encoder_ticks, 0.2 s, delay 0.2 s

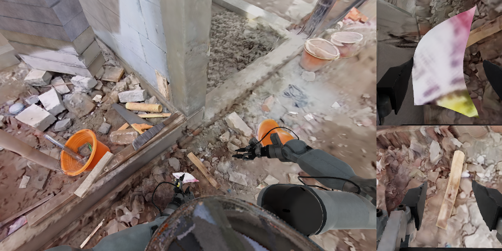R joints -126 44 66 94 56 -8 -47, 231 -464 300, 66 44 -60, 25 -89 -38, 50. L joints -6 -68 100 -107 -18 26 -31, 307 -164 277, 41 -75 -53, -65 17 -74, 77. Camera 112 0 1235, 39 -36 -85, -67 -74 0
610,2544,2795,3115,2685,1960,1516,50,1984,1274,3184,832,1845,2343,1701,77

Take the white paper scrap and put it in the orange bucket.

604,2642,2734,3218,2668,2079,1475,50,1941,1196,3184,870,1977,2312,1734,36
